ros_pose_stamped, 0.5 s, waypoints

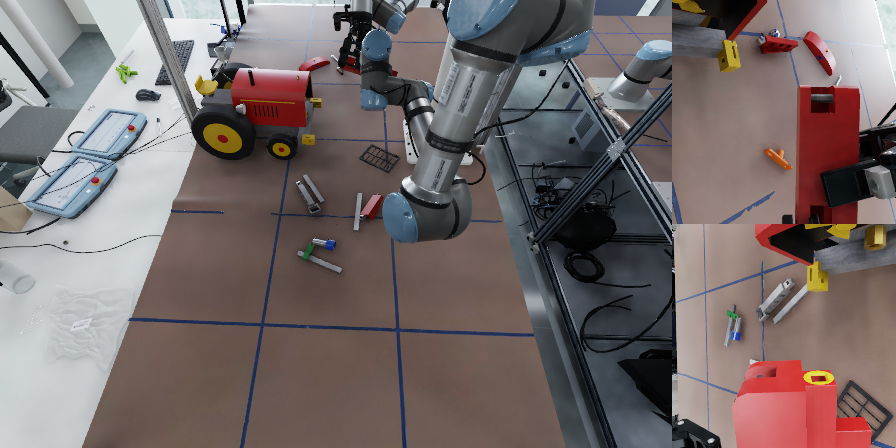R 332 -33 308, 0 71 -71, -1 -71 -71, 73. L 306 15 318, 2 -71 -71, -26 -69 68, 13. Camera 375 1114 1009, 2 -56 -83, -100 -3 0
right_pose: {position: {x: 0.3319, y: -0.0330, z: 0.3079}, orientation: {x: -0.924, y: 0.005, z: 0.001, w: 0.381}}
right_gripper: {position: 0.0731}
left_pose: {position: {x: 0.3062, y: 0.0152, z: 0.3185}, orientation: {x: 0.917, y: -0.119, z: 0.058, w: 0.377}}
left_gripper: {position: 0.0130}

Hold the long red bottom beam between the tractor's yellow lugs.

right_pose: {position: {x: 0.3320, y: -0.0321, z: 0.3095}, orientation: {x: -0.924, y: 0.004, z: 0.001, w: 0.382}}
right_gripper: {position: 0.0324}
left_pose: {position: {x: 0.3065, y: 0.0136, z: 0.3192}, orientation: {x: 0.917, y: -0.119, z: 0.059, w: 0.377}}
left_gripper: {position: 0.0003}
